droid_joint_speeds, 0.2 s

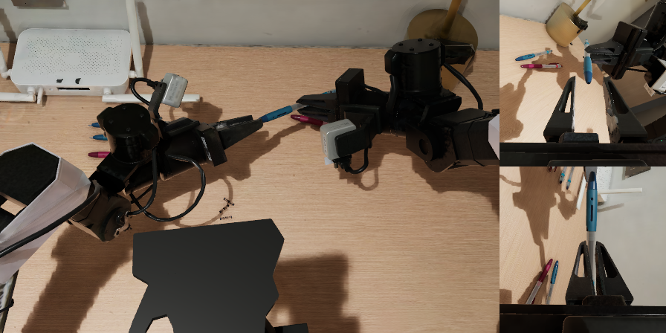R joints 10 108 -53 -24 41 -93, 413 -146 160, 47 76 -45, 57 13 81, 8. L joints -36 130 -59 -69 -32 -36, 390 -61 166, 36 -93 -8, -61 -30 73, 30. Camera -11 7 851, 44 -8 -90, -13 -99 3

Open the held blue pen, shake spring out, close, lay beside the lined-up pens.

[0.00, 0.01, 0.00, -0.01, 0.00, 0.00, 1.00, -0.05, 0.05, -0.14, 0.08, 0.05, -0.01, 0.73]
